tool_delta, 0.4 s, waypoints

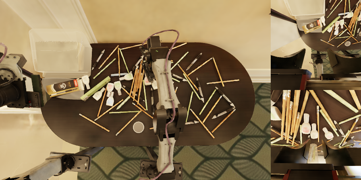R 109 757 250, 6 99 10, 93 -9 35, 44. L -354 519 109, 5 88 47, 100 -2 -6, 87. Camera 822, 0 97 24, 100 0 0

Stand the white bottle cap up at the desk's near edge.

R483490518508487500501 L500500500
